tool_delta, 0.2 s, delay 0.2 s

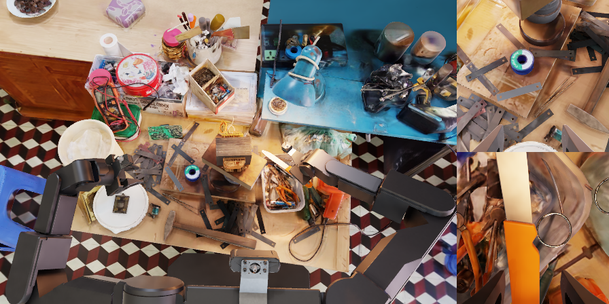R 246 1161 370, -10 98 14, 69 -3 72, 41. L -264 1015 311, 66 71 22, 32 -1 -95, 42. Camera 1267, 0 93 35, 100 -1 0

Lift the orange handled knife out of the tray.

R498494513501499499501 L500500500500500500499
